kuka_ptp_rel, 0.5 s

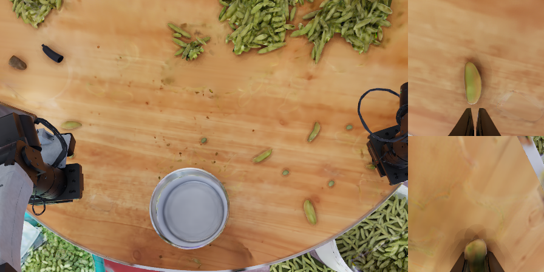R joints -10 118 78 -52 0 62, 358 -280 14, -3 0 -100, -95 -32 2, 12. L joints 24 105 69 -54 0 17, 293 350 49, 0 0 -100, 12 -99 0, 6. Camera 192 28 836, 26 6 -96, 2 -100 -6

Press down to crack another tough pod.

R: PTP_REL {A1 4.16, A2 -8.76, A3 -8.49, A4 0.14, A5 -0.11, A6 -13.63}
R: GRIP(9.6)
L: PTP_REL {A1 0.01, A2 1.55, A3 -0.93, A4 2.17, A5 -0.11, A6 0.40}
L: GRIP(5.5)
